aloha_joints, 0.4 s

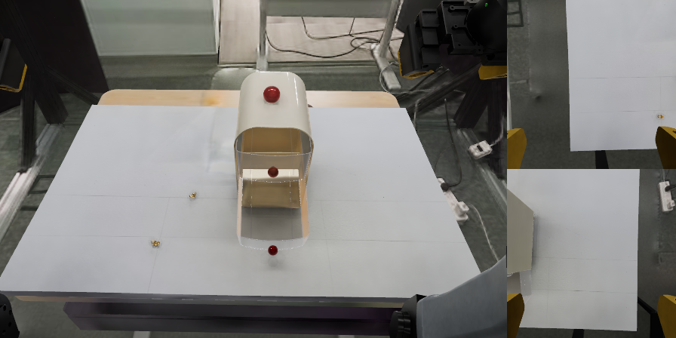R joints -11 78 98 -82 -6 -11, 283 -309 314, 47 1 -88, 2 -100 0, 87. L joints 9 75 92 -82 5 9, 267 301 297, 43 -1 -90, -1 -100 1, 85. Camera -127 -63 559, 68 1 -73, 2 -100 0
[0.163, 1.311, 1.614, -1.434, 0.082, 0.155, 0.92, -0.193, 1.361, 1.711, -1.437, -0.105, -0.191, 0.93]

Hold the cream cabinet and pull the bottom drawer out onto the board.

[-0.348, 0.959, 1.111, -1.142, -0.109, -0.343, 0.78, 0.012, 1.379, 1.689, -1.403, -0.023, -0.038, 0.81]
